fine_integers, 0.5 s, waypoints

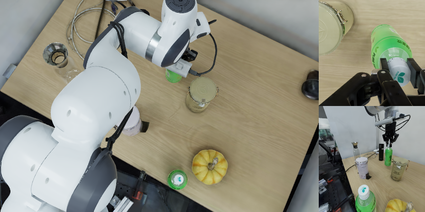R 586 -100 241, 1 -1 -100, 11 99 -1, 30. Camera 181 -193 1230, 23 8 -97, 35 -94 0
58602,-9967,24148,1769,31265,-95,2955

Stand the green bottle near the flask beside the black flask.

67348,-6606,22913,1789,31417,-87,36
